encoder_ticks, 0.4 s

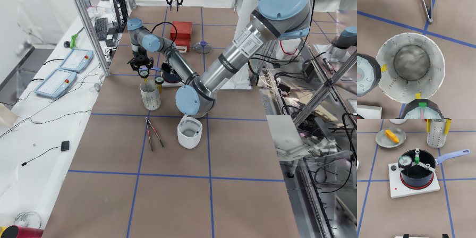R joints 67 -78 118 -69 152 -26, 458 -315 368, 2 54 -84, 100 -2 1, 45. L joints -55 -135 -89 -78 -125 -151, 625 225 234, 1 -1 -100, 97 26 1, 56. Camera 369 1119 1017, 3 -57 -82, -100 -4 0
2814,1162,3396,1263,3782,1753,45,1417,508,1039,1161,621,335,56

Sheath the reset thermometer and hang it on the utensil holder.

2814,1162,3396,1263,3782,1753,45,1423,511,1044,1154,623,331,17
